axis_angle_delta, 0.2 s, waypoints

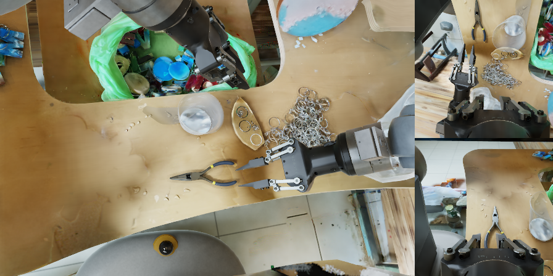R 249 -68 58, -5 72 -69, 100 8 1, 26. L 367 -18 232, -18 -71 -68, 96 1 -27, 28. Camera 158 188 720, 23 -28 -93, -10 -96 26

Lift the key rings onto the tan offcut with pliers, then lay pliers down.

right position: -0.3 -0.1 0.5; rotation: 0.38 0.69 -0.62 0.7; gripper: 2.6
left position: -0.1 0.0 0.0; rotation: -0.41 0.18 0.90 0.1; gripper: 2.8
